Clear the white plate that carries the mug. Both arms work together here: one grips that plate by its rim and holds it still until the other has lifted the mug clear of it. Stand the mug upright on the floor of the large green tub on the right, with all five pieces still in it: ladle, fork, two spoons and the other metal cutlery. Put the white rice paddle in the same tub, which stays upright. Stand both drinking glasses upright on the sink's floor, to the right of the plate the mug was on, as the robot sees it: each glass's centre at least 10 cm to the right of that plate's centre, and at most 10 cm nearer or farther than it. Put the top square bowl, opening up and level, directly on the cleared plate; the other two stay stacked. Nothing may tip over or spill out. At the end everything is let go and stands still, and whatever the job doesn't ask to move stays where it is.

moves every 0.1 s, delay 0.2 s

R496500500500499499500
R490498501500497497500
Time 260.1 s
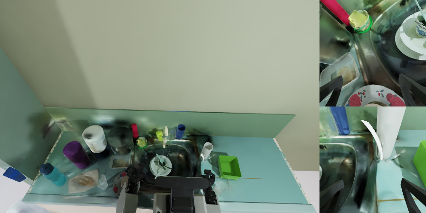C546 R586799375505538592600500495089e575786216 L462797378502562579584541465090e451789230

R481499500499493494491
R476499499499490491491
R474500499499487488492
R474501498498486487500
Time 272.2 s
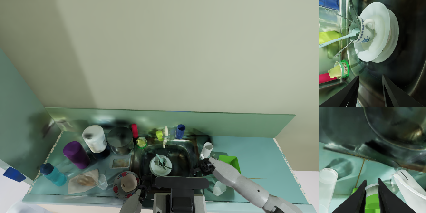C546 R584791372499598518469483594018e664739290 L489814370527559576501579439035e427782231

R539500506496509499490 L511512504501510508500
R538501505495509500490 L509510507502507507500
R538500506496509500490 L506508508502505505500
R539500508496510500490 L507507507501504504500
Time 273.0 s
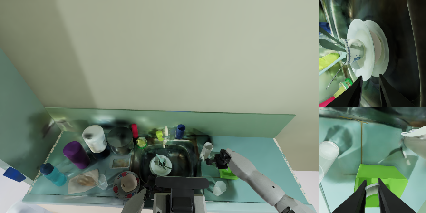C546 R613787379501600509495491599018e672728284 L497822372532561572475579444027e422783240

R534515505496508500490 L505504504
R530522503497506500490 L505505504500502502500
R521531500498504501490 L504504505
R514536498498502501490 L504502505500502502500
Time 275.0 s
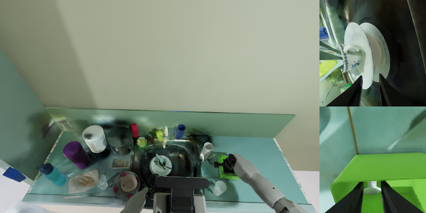C546 R633812380501600503510497599027e670732280 L500825374532562571469578446027e423784244

R503469505
R504464507
R502468507
R501475505
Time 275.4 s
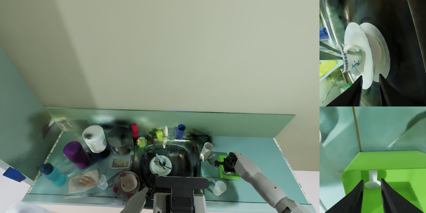C546 R632805380501600502510498600027e671730280 L500825375532562571469578446027e423784244

R501481503
R501484502
R501486503
R502486503
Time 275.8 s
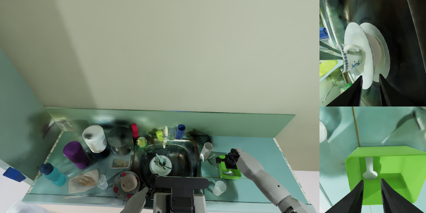C546 R632797381501600502510497599027e673726281 L500825375532562571469578446027e423784244

R501489503
R501490502
R501490502
R501489502
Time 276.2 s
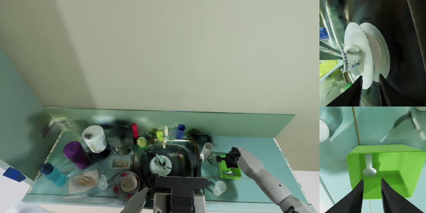C546 R633793382501600503510497599027e673725281 L500825375532562571469578446027e423784244

R501490502
R501494502
R500496501
R500497501
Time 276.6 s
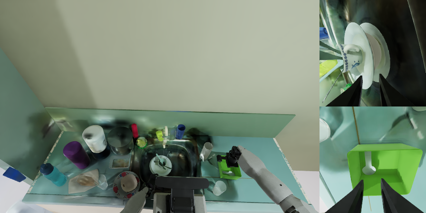C546 R633790382501600503510497599027e673724281 L500825375532562571469578446027e423784244

R500497501
R500498501
R500498501
hold
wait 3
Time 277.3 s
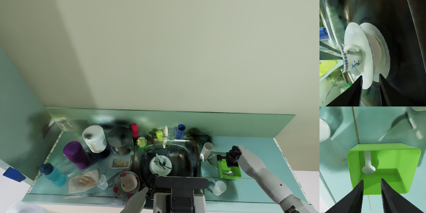C546 R633790382501600503510497599027e673724281 L500825375532562571469578446027e423784245

R497500499500498500500 L500501500
R493500499500496501500 L500502501
R484502498500491502500 L501504503499500500500
R477503497500487503500 L502506505
R468504496500483504500 L503506506498499500500
R463506494500481505500 L503506505
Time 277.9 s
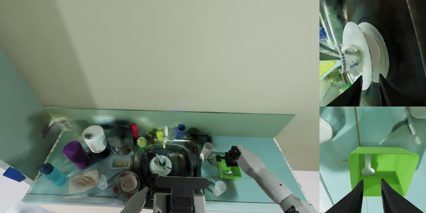C546 R630789382499600503502497600027e673725282 L500827375532563571469578445027e424784245

R461505495500481505496 L503505505
R462505496500481505500 L502505504499500500500
R462504496501481505500 L502505504
R462504496501481505500 L503503505
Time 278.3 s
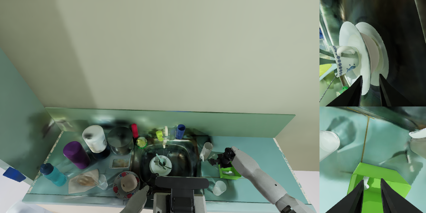C546 R615791380492600502477496597025e671728284 L500829377531564570469576444027e426785247

R463505495501481505500 L503503505
R462505496501480505500 L503504504
R462504496500480505495 L503503503
R462504496500481505495 L502502502
